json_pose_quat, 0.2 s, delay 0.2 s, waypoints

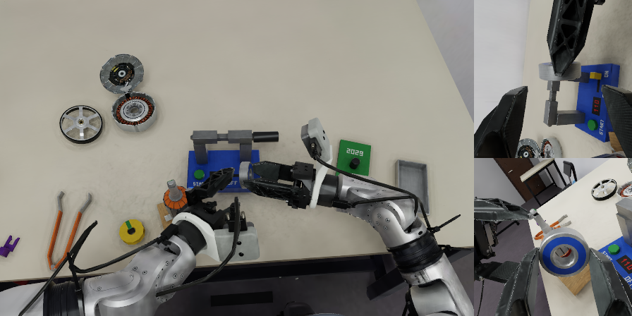R 316 -59 161, 46 89 -4, 76 -42 -49, 42. L 294 -21 172, 62 -69 -37, -50 1 -86, 60. Camera 60 31 687, 48 -12 -87, -25 -97 0
{"right": {"position": [0.316, -0.059, 0.161], "rotation": [0.500, -0.691, -0.206, -0.480], "gripper": 0.042}, "left": {"position": [0.294, -0.021, 0.172], "rotation": [0.101, -0.437, 0.704, -0.550], "gripper": 0.060}}

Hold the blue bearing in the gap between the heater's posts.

{"right": {"position": [0.316, -0.060, 0.160], "rotation": [0.500, -0.690, -0.206, -0.481], "gripper": 0.000}, "left": {"position": [0.293, -0.026, 0.175], "rotation": [0.089, -0.440, 0.698, -0.558]}}
